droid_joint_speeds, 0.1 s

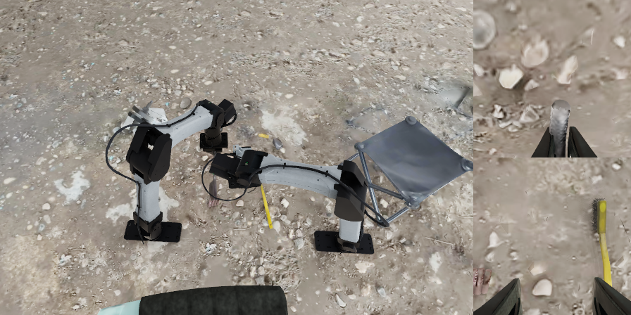R joints 73 111 96 -67 21 64, 175 24 134, 38 3 -92, 13 -99 3, 50. L joints -33 113 89 -67 0 -38, 306 141 73, -3 1 -100, 9 -100 -1, 12. Camera -180 25 936, 48 3 -88, 6 -100 0

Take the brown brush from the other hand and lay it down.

[-0.32, -0.30, -0.50, -0.03, -0.62, -0.51, 0.49, 0.35, -0.07, -0.27, 0.19, -0.01, 0.37, 1.00]
